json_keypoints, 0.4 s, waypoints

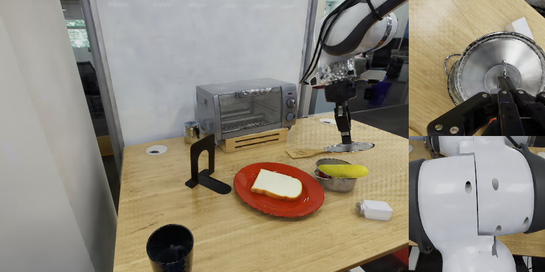R 426 -144 157, -36 11 -92, -14 97 18, 3. Camera 306 533 433, 66 -63 -41, -70 -72 -3
{"arm": {"points": [469.4, -157.6, 267.7, 427.5, -154.9, 154.7, 424.3, -132.8, 158.7]}}

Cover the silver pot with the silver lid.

{"arm": {"points": [471.5, -161.0, 265.6, 428.0, -159.0, 153.3, 425.2, -139.3, 156.6]}}
